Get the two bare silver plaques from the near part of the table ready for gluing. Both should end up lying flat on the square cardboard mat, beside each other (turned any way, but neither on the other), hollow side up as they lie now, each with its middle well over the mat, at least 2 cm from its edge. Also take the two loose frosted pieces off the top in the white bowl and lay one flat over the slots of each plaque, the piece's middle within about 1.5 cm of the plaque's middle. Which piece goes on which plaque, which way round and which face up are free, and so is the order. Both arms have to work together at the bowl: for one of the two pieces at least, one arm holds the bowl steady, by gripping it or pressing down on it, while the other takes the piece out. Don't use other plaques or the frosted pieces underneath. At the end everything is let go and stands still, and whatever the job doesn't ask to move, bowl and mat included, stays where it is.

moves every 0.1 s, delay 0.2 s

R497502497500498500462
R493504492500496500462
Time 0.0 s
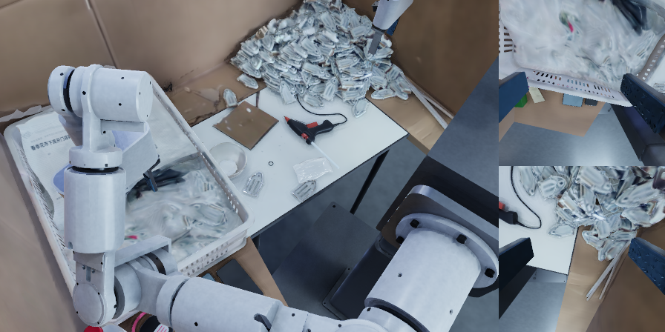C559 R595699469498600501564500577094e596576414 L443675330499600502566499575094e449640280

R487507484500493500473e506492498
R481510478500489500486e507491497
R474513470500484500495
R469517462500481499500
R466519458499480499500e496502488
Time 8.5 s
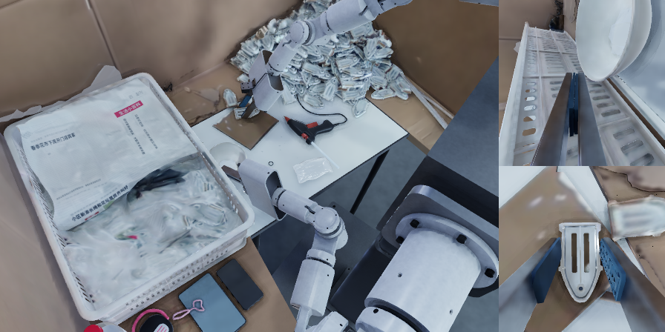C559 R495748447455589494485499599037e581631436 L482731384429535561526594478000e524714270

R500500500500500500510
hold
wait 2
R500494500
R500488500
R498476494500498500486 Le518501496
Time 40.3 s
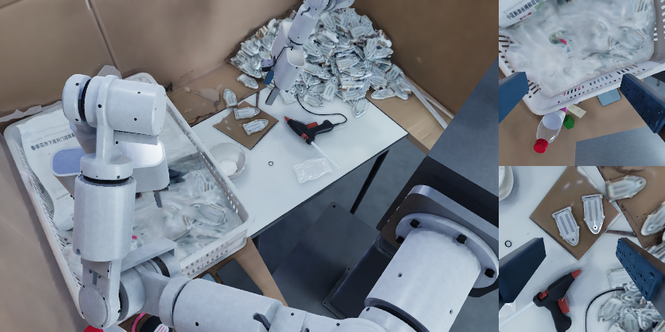C559 R513721442469595499496500600070e582597419 L443675330493600506599506516093e450644280

hold
hold
hold
hold
hold
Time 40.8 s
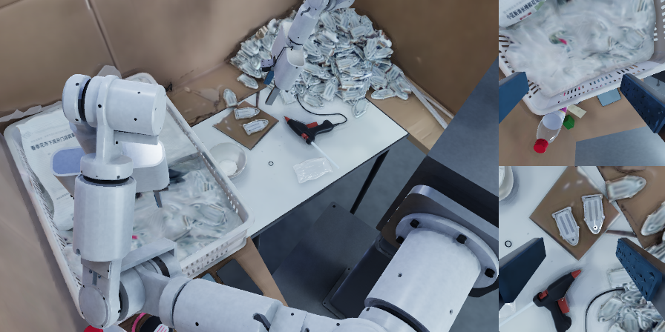C559 R513721442469595499496500600070e582597419 L443675330493600506599506516093e450644280

done
